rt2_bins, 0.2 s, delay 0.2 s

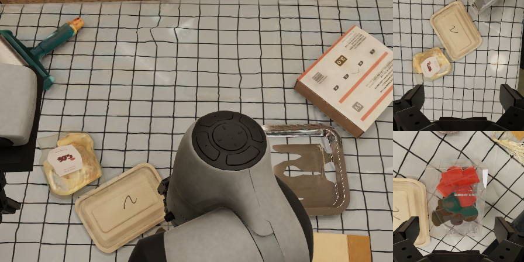R 291 54 119, -10 14 -98, -83 -56 1, 85. L 334 254 319, 2 -2 -100, -100 -4 -2, 85. Camera 184 37 786, 39 0 -92, 1 -100 0

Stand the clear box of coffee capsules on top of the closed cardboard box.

0 128 128 114 128 128 128 0 128 128 128 128 128 128 0
